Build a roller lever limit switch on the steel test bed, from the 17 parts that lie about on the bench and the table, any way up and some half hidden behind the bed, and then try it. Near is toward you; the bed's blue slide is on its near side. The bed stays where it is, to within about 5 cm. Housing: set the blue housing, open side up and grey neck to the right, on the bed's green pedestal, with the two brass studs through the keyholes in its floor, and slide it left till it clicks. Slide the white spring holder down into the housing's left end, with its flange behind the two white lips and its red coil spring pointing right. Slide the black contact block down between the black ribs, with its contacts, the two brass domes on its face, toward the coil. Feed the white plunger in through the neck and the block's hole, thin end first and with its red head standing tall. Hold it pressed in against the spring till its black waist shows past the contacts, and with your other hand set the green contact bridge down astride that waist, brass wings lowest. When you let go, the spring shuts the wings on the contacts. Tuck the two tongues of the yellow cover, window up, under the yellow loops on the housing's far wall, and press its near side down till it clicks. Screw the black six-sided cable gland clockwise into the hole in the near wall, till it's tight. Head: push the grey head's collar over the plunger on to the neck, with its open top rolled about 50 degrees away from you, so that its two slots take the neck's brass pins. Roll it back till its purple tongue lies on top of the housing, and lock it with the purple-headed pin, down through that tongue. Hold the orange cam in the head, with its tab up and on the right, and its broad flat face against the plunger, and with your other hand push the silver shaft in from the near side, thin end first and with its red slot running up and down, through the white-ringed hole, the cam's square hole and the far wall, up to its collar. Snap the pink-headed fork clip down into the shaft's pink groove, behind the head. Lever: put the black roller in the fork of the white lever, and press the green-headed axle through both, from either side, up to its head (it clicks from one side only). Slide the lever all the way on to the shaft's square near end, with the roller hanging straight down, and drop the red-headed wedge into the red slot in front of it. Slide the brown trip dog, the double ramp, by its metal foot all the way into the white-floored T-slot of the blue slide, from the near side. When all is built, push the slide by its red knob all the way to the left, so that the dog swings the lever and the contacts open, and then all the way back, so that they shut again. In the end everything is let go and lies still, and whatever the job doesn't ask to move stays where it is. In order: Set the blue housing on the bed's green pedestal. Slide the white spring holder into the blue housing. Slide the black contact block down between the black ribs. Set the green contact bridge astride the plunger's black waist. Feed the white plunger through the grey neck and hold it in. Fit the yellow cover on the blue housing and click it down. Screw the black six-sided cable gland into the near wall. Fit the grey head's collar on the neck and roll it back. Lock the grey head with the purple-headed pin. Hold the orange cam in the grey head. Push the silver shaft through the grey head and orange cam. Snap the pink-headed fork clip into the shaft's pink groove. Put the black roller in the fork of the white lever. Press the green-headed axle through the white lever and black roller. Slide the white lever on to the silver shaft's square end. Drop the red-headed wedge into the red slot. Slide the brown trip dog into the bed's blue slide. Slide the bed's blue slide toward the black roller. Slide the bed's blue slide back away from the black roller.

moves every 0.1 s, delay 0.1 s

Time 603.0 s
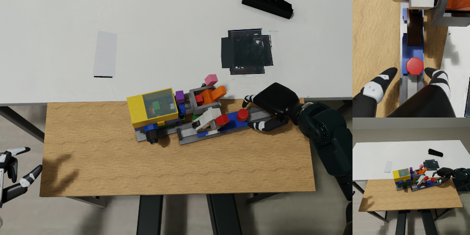C573 R549736321451587493476495597042e609712251 L426698285585501553456445571038e379690188

R495506500
R495507499
R494507500
R494507500
R496506500
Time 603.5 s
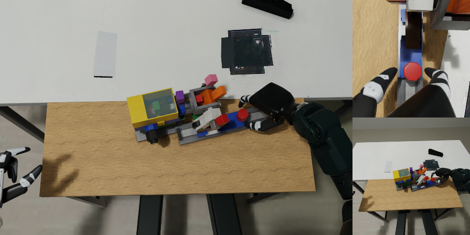C573 R547738321451587493476495597042e608713252 L426698285585501553456445571038e379690188

R498503500
R499502500
hold
hold
hold
hold
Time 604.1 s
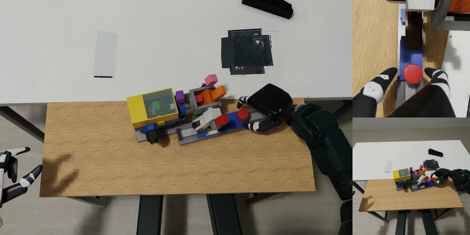C573 R547739321451587493476495597042e607713252 L426698285585501553456445571038e379690188

hold
hold
R500500500500500500460
R500500500500500500460
R500500500499500500478
R500500500499500500478
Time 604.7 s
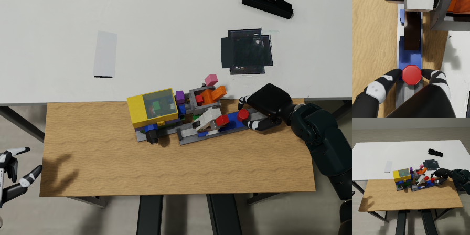C573 R547739322451587493476494597028e607713252 L426698285585501553456445571038e379690188

R500500499500500500478
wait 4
R501500500
R503500501
R506500501
R507500502
R506500501500502499490
R508500502500506498490
R510501503500503499490
R509503505500497500490
R511503507500497499490
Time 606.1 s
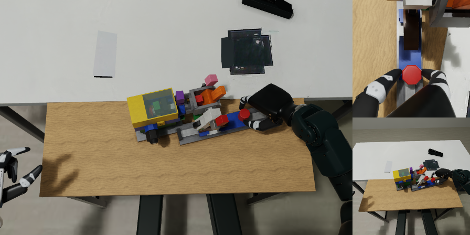C573 R548739322451587493477494597028e607714251 L426698285585501553456445571038e379690188

R511502507500503498490
R511501504501508498490
R514500502501507499490
R516501503500501499490
R514502504498496498490
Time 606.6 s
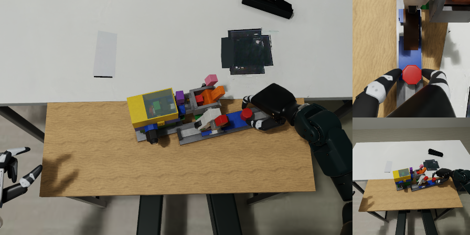C573 R549739322451587494478494597028e608713251 L426698285585501553456445571038e379690188

R513501505499497498490
R511501505501502498490
R509500504502507499490
R511501504501506500490
R514502504498500500490
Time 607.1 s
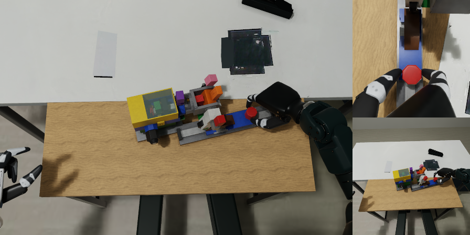C573 R552739323452587494477495597028e609712251 L426698285585501553456445571038e379690188

R513502505497496498490
R513501506499499497490
R512500504502504498490
R511499502503507499490
R513501501500504499490
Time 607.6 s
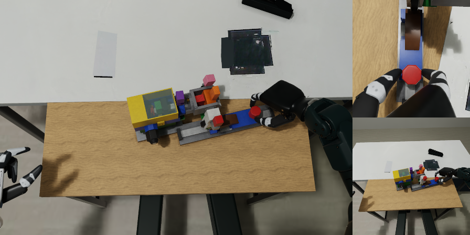C573 R555739323452587491475496597028e610710252 L426698285585501553456445571038e379690188

R515502504498499499490
R513502507498496499490
R512501508500500498490
R511500505502506498490
R512499501502507499490
